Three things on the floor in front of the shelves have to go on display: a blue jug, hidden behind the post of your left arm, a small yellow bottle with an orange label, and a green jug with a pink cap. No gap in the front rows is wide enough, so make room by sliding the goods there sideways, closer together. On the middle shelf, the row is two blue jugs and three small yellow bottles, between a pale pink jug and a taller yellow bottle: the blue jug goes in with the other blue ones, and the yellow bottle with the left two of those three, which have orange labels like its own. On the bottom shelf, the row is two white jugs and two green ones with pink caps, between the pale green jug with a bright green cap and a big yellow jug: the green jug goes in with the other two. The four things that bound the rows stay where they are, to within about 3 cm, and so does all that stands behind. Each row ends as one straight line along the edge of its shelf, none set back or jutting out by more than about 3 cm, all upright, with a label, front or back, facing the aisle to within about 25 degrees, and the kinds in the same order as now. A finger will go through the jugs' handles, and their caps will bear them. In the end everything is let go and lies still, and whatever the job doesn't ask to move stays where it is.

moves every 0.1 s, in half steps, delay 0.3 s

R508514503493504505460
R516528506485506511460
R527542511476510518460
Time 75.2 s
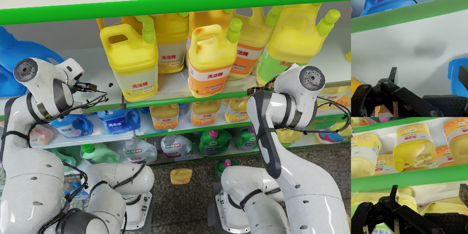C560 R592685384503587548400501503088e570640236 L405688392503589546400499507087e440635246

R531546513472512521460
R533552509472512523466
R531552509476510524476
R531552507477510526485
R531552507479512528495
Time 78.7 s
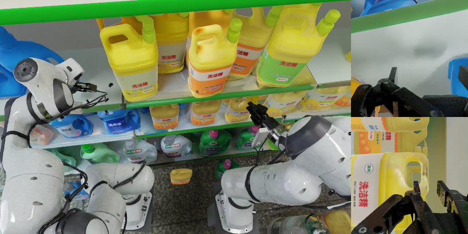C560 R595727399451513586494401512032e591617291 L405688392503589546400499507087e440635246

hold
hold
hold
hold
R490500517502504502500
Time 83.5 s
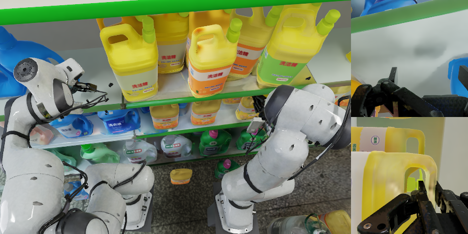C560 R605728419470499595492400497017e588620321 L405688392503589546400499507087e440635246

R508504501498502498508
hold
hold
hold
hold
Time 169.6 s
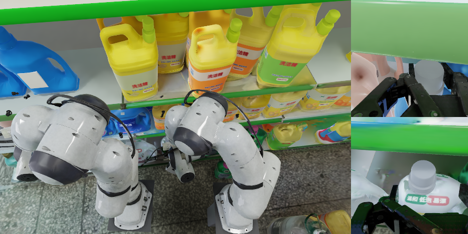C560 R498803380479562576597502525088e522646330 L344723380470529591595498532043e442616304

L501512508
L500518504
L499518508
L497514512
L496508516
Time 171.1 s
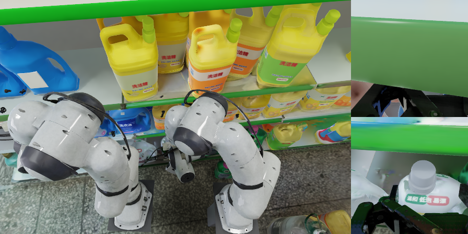C560 R498803380479562576597502525088e522646330 L340722387469526591595499533062e437616306

L509532495492500497500
L508522499
L504512498
L504506498
L502504498
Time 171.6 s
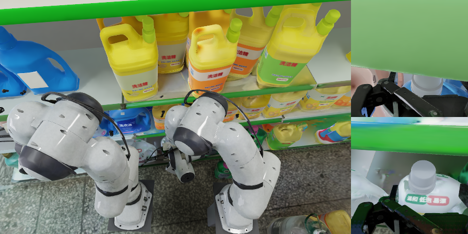C560 R498803380479562576597502525088e522646330 L341725386470528591595498532087e436617306

hold
hold
hold
L506494484
L511488469
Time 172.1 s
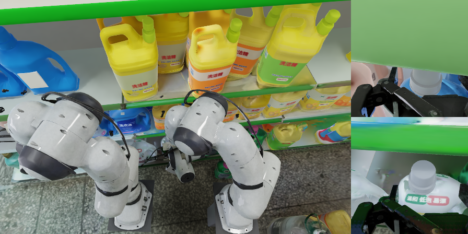C560 R498803380479562576597502525088e522646330 L342726386470530591595498532087e437616306

L519482448500504500500
L524480440502506500500
L530494439502508500500
L535506445500510502500
L542528462498514502500
L545538472498514500500
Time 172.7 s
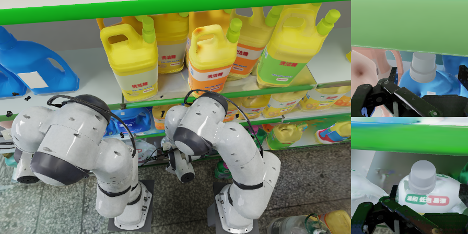C560 R498803380479562576597502525088e522646330 L345723376471529591595499531087e443615303

L546550484498514500500
L543552488498514500500
L541552492498514500500
L541552494500514500500
L543552496500514500500
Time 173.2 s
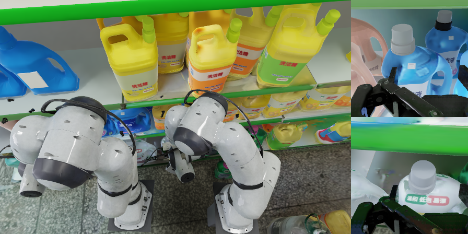C560 R498803380479562576597502525088e522646330 L357732368481531593598501520087e442616301

L543552496498514498500
L542550498498514498500
L542548498500514500500
L544552498500512500500
L542552498500512498500
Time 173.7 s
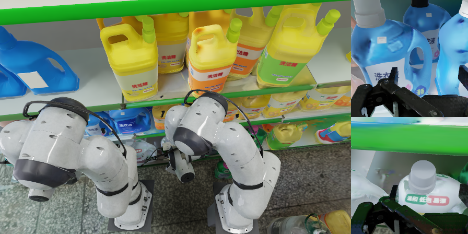C560 R498803380479562576597502525088e522646330 L368746367493534594600500507087e430618302

L544550498500512498500
L542550500500514500500
L544550500498514500500
L544550500498514500500
L546550500500512500500
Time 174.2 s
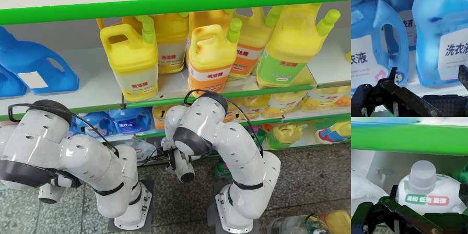C560 R498803380479562576597502525088e522646330 L380760367504534594600500496087e417623303

L546550500500512498500e450534523
L544550500500512498500e451536527
L544548502500514500500
L544548500500512500500
L547548496500512500500
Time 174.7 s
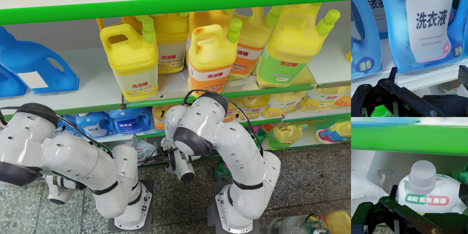C560 R498803380479562576597502525088e522646330 L391771367513535593599499486087e405629305

L548548499500512500500
L548548501500512500500
L548548501500512500500
L546548502500514500500
L548548503502514500500
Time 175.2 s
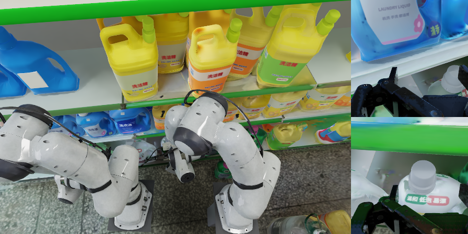C560 R498803380479562576597502525088e522646330 L405785367525536590596500474087e393641311

L546546502502512498500
L528530501500506498500
L520522502500506500500
L524520502500508502500
L532526503500508500500
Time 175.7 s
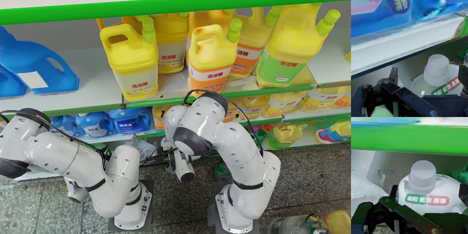C560 R498803380479562576597502525088e522646330 L417797367534535587593499463087e384653316

L520524502
L512518503502502500500
L512512501502504500500
L514512501
L512510501
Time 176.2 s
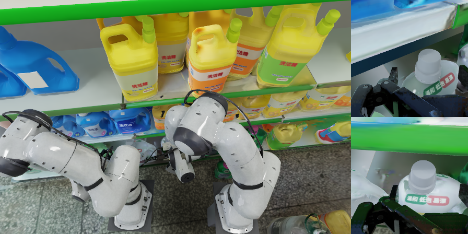C560 R498803380479562576597502525088e522646330 L423802368538536585591500459087e381659318

L512510501500504500500
L510512501
L508510503
L506506501
hold
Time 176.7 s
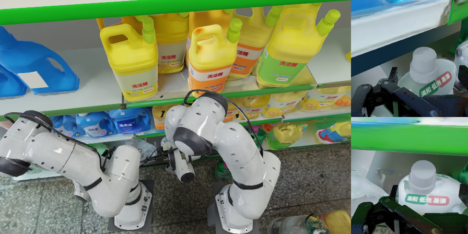C560 R498803380479562576597502525088e522646330 L426804368540535584590501457087e380662319

hold
hold
L508508517502502498500
L519514532
L524522544
L524520539
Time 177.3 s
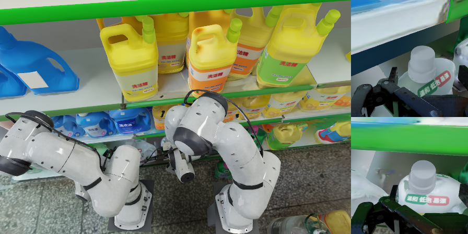C560 R498803380479562576597502525088e522646330 L427805369541535584590500456087e379664321

L517514534
L508508519500502500500
L507508515
L507508515
L510508517
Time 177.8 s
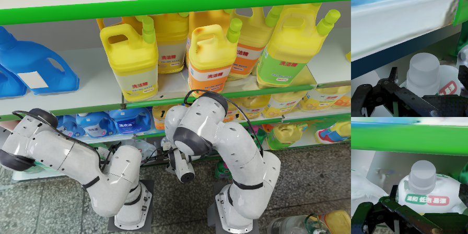C560 R498803380479562576597502525088e522646330 L432809378542534584589500455087e379669325

L509508515
L505506509
L505506509
L505506511
L505504511
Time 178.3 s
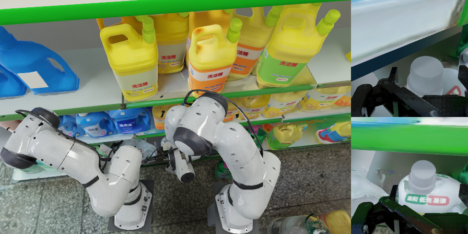C560 R498803380479562576597502525088e522646330 L434811381543534584589500454087e379671328

L504504504
L502502502
L502502502500498500460
L502502502500498500460
L502502500500500500460
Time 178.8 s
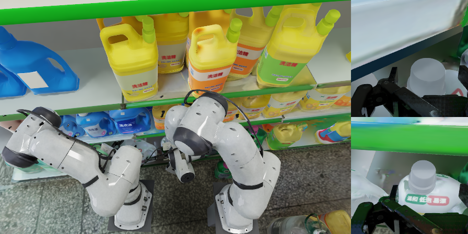C560 R498803380479562576597502525088e522646330 L435812383543534584589500454087e379672329

L500500500502500500460
L500500500502500500460
L500500500500500500460
L502500498500500500460
L502500498500502500460
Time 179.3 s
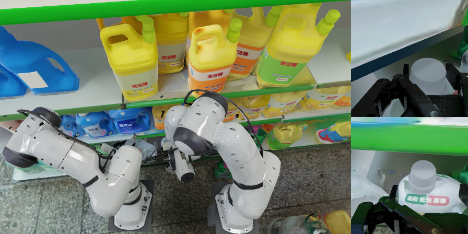C560 R498803380479562576597502525088e522646330 L435812384542534584589500455053e379672329

L502500498500502500460
hold
L500490498
L498478500
L490478499
L481480506
L471478509
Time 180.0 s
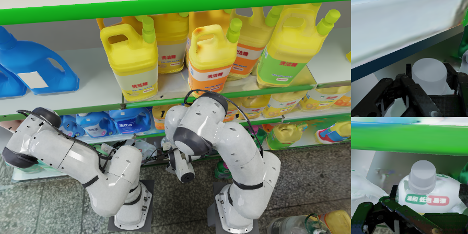C560 R498803380479562576597502525088e522646330 L435812383543534584589501454050e379672329

L463478510506500497490
L449478511
L441478512506500499490
L459480512
L467480511
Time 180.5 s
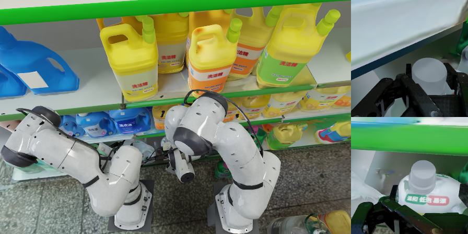C560 R498803380479562576597502525088e522646330 L431812382545536582588500452050e380670328

L473478509504500496490
L475478512
L471480511
L475480512506498501490
L477478510506498499490
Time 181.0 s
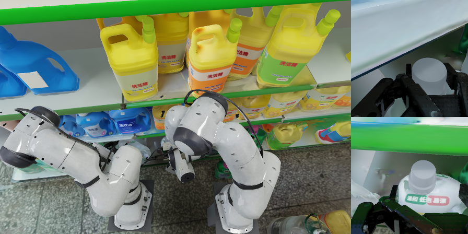C560 R498803380479562576597502525088e522646330 L424812383546536581587499451050e380669328

L477478510506498499490
L485484511506496499490
L493490509504496498490
L499494510504496498490
L501500508
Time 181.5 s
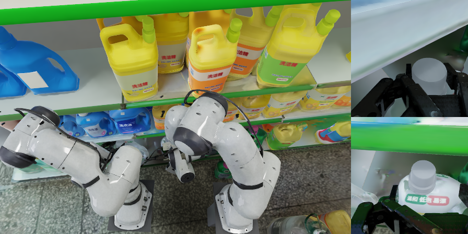C560 R498803380479562576597502525088e522646330 L419812383547536581587500450050e380668327

L501500508
L501500506504500498538
L501500506502500500538
L501500506502500500538
L498500504500498500531
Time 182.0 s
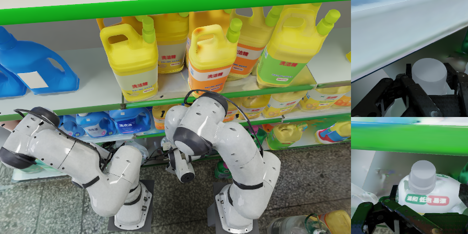C560 R498803380479562576597502525088e522646330 L419812383546535582587500451050e380669327

L494498503500498500522
L496498502500500500513
L498498502500500500505
hold
hold
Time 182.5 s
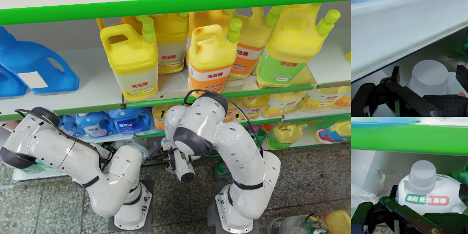C560 R498803380479562576597502525088e522646330 L420812384546534582587500451085e379669327

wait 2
L493494487
L484490474
L474480455
L471476449502498500500
L471476445
L473478447500498500500
